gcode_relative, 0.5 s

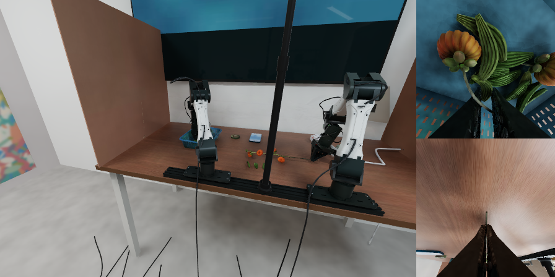R 302 -245 21, -4 31 -95, -99 -11 1, 1. L 392 434 17, -1 -1 -100, -91 -40 2, 18. Camera -597 77 459, 89 25 -38, 27 -96 0

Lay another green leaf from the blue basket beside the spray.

T1 G91 G1 X0.0 Y0.0 Z0.0 A0.0 B0.0 C0.0 S0.4
T2 G91 G1 X-7.6 Y-4.5 Z64.9 A-0.6 B0.9 C6.4 S14.2
